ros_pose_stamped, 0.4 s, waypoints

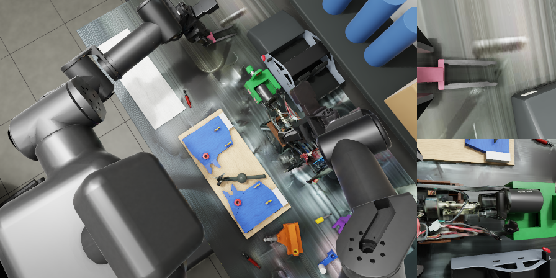R 487 5 162, -1 33 -94, 100 0 -1, 107. L 466 462 30, 50 -10 -86, -18 -98 0, 51. Camera 157 -29 1026, 10 16 -98, 84 -55 0
right_pose: {position: {x: 0.4875, y: 0.0045, z: 0.1617}, orientation: {x: -0.697, y: -0.698, z: -0.116, w: 0.121}}
right_gripper: {position: 0.1066}
left_pose: {position: {x: 0.4664, y: 0.4624, z: 0.0298}, orientation: {x: 0.961, y: -0.089, z: 0.261, w: 0.026}}
left_gripper: {position: 0.0507}

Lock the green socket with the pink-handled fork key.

right_pose: {position: {x: 0.4873, y: 0.0142, z: 0.1366}, orientation: {x: -0.697, y: -0.698, z: -0.116, w: 0.117}}
right_gripper: {position: 0.0667}
left_pose: {position: {x: 0.4715, y: 0.4610, z: 0.0210}, orientation: {x: 0.961, y: -0.090, z: 0.261, w: 0.026}}
left_gripper: {position: 0.0000}
